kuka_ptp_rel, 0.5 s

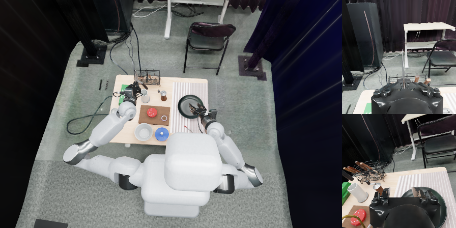R joints -58 49 13 134 84 -40 45, 481 -107 240, 77 37 -51, 23 -92 -32, 54. L joints 32 -26 3 -122 -89 29 -50, 596 282 310, 90 1 -43, 0 -100 -2, 2. Camera -21 28 1351, 35 1 -94, 5 -100 1

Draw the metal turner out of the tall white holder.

R: PTP_REL {A1 18.94, A2 4.27, A3 -12.18, A4 -1.93, A5 16.55, A6 1.03, A7 20.36}
R: GRIP(52.6)
L: PTP_REL {A1 -0.49, A2 -9.17, A3 9.55, A4 -3.01, A5 15.00, A6 -7.03, A7 -9.44}
L: GRIP(0.0)
